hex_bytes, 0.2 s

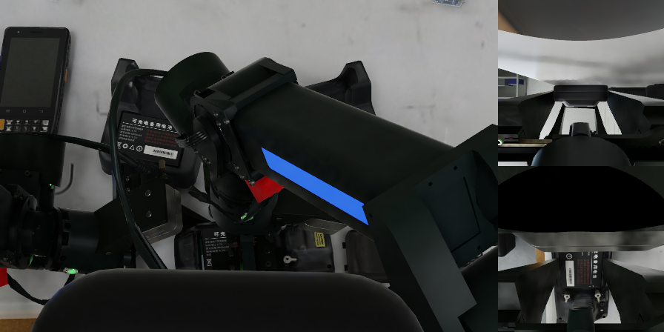R -13 815 386, -4 100 4, -10 -5 99, 46. L -51 834 384, 89 45 9, -10 -1 99, 68. Camera 849, 0 87 50, 100 0 0

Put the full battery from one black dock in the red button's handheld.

7E27F375B81C8038014B4800800800800800800ADE
